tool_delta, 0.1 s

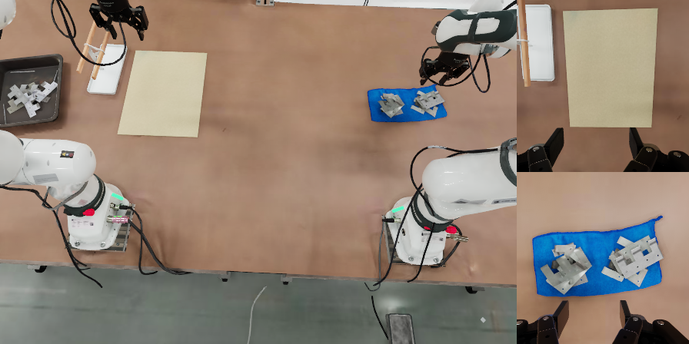R 612 893 696, -1 100 -3, 100 1 -3, 62. L -373 738 727, -2 100 -2, 100 2 -4, 76. Camera 1067, 2 93 37, 100 -2 0

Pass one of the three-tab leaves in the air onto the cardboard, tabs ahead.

R487504514499503499501 L483510509498502498499
